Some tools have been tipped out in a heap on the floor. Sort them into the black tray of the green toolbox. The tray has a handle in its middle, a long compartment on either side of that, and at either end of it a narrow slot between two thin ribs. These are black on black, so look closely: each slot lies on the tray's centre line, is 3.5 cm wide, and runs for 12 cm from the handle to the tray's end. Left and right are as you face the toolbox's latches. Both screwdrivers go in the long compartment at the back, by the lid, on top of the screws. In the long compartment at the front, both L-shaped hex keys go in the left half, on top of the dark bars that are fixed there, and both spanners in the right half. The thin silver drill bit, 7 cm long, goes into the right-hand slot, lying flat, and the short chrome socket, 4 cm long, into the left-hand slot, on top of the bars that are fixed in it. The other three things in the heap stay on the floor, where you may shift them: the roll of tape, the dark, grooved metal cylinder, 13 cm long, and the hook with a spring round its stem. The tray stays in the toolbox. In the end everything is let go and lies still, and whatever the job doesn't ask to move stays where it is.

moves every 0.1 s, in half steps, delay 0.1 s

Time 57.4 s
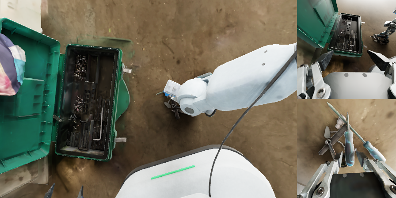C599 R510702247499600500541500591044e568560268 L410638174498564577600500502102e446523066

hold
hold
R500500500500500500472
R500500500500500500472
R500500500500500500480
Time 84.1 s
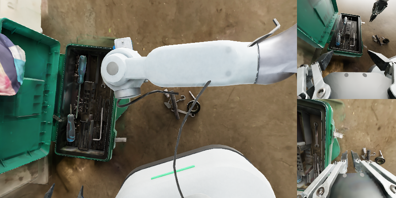C599 R464671261490600501598509519014e559575261 L410638174498564577600500502102e446523066

R598590462499472487500
R591594466499474487500
R571578474499480490500
R556562482499486493500e517520480
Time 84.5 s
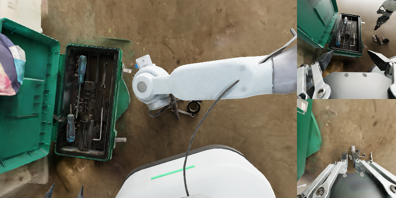C599 R482688254498600500592502538014e567577259 L410638174498564577600500502102e446523066

R526530493500494497500e511514485
R512510495
hold
hold
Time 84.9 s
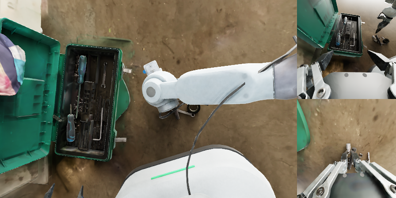C599 R487694252500600500591500542014e568579256 L410638174498564577600500502102e446523066

R498508504490500495517
R495516507481500491517
R493524517483500491512
R499528517488500492500
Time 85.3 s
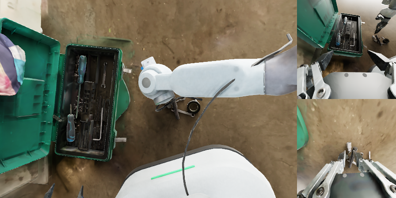C599 R486696252504600491590500543028e564579257 L410638174498564577600500502102e446523066

R505540506492502494500
R506548500e470504503
R507544493e476500503
R509534498
